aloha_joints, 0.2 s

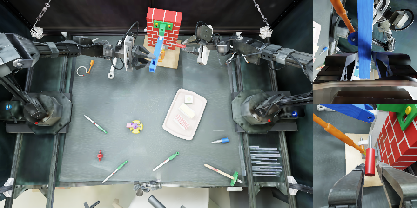R joints -53 -8 47 -81 -29 50, 256 -139 165, 28 82 -50, 96 -22 18, 14. L joints 39 15 32 57 -64 -145, 164 -8 216, -18 -98 0, 34 -6 94, 22. Camera -165 -10 877, 23 -1 -97, -1 -100 1
[0.681, 0.256, 0.553, 0.998, -1.114, -2.529, 0.35, -0.929, -0.143, 0.824, -1.414, -0.511, 0.866, 0.22]

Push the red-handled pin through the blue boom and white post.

[0.681, 0.256, 0.553, 0.998, -1.114, -2.529, 0.00, -0.905, -0.114, 0.800, -1.364, -0.505, 0.838, 0.00]
